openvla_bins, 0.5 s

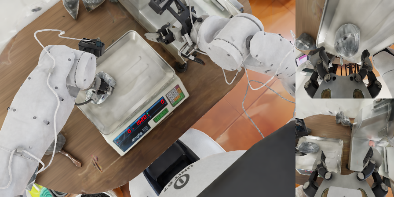R 33 -224 630, -62 -44 65, 64 -76 11, 120. L -171 -35 719, -1 13 99, 97 23 -2, 103. Camera 875, 0 -18 -98

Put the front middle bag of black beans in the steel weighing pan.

128 128 128 128 128 128 255 80 142 93 126 129 133 236
